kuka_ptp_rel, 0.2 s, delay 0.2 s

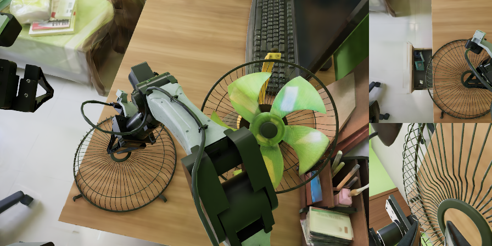R joints 40 133 107 -57 -47 10, 281 165 79, -41 62 -67, 36 -56 -74, 24. L joints 13 76 98 -83 6 11, 275 274 317, 48 1 -88, 1 -100 0, 98. Camera 77 -49 674, 46 9 -88, 19 -98 0

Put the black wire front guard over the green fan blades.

R: PTP_REL {A1 0.48, A2 0.29, A3 -0.86, A4 0.92, A5 -0.17, A6 0.54}
R: GRIP(23.0)
